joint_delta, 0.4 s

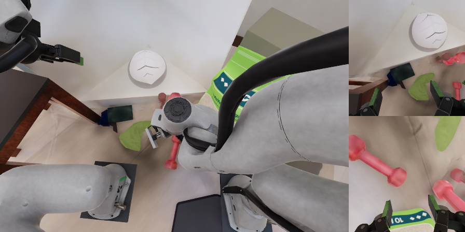R joints -40 3 91 -158 -24 162 -51, 244 24 162, 12 3 -99, 80 58 11, 68. L joints 5 -64 6 -160 1 125 11, 345 357 490, 48 -1 -88, -2 -100 0, 87. Camera 60 8 825, 36 4 -93, 8 -100 -1

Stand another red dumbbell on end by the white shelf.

R565815306596452309086499
